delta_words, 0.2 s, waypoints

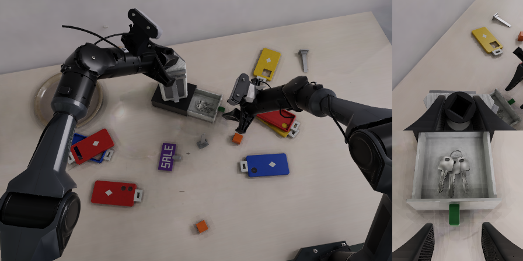R 94 732 368, -62 76 21, 33 0 95, 43. L -66 554 418, 61 59 53, 66 1 -75, 24. Camera 764, 0 92 38, 100 0 0

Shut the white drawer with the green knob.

R left 21 down 9 away 5 ccw 1 L right 0 tipaway 0 close 24
